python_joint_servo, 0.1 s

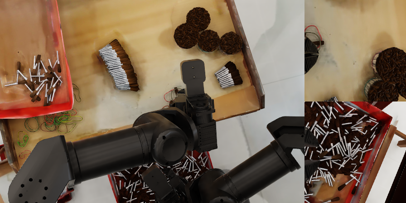R joints -54 -17 115 -112 -108 0 -75, 200 66 -122, 31 15 -94, 43 -90 0, 23. L joints -88 18 -108 -107 146 1 73, 408 -49 30, 33 -4 -94, -14 -99 -1, 1. Camera 371 64 1062, 4 -2 -100, -26 -97 1
right.servo_j([-0.940, -0.291, 2.008, -1.960, -1.886, 0.005, -1.310])
right.gripper.move(0.023)
left.servo_j([-1.530, 0.322, -1.888, -1.866, 2.556, 0.018, 1.268])
left.gripper.move(0.001)

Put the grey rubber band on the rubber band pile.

left.servo_j([-1.575, 0.391, -1.857, -1.962, 2.583, 0.021, 1.308])
left.gripper.move(0.000)
